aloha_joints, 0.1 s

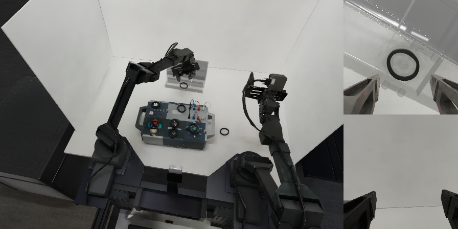R joints 1 -55 67 1 -12 1, 293 -284 373, 100 4 -3, 4 -100 -6, 67. L joints -31 43 -26 8 67 -58, 495 34 104, 16 6 -99, 40 -91 1, 52. Camera -340 -30 976, 55 9 -83, 16 -99 0
[-0.536, 0.748, -0.457, 0.145, 1.162, -1.014, 0.78, 0.024, -0.953, 1.176, 0.023, -0.207, 0.024, 1.00]

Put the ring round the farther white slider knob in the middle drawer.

[-0.548, 0.582, -0.238, 0.182, 1.082, -1.052, 0.76, 0.024, -0.953, 1.176, 0.023, -0.207, 0.024, 1.00]
